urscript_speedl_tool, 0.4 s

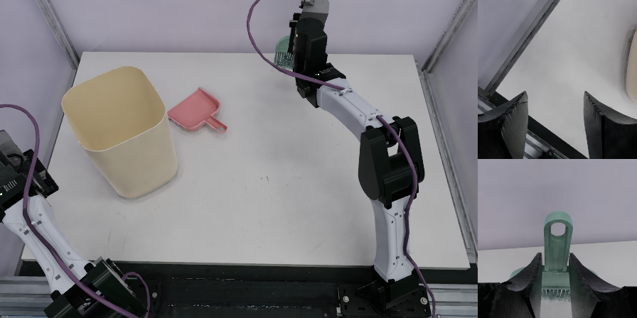R 157 699 787, 9 9 99, 99 3 -9, 24. L -461 780 375, -41 72 56, 80 -1 60, 55. Camera 956, -1 87 50, 100 1 0

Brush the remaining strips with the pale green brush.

speedl(in_tool([-0.040, 0.016, 0.116, -0.03, 0.00, 0.00]), a=5) # right
rq_move(255) # right
speedl(in_tool([0.000, 0.000, 0.000, 0.00, 0.00, 0.00]), a=5) # left
rq_move(109) # left
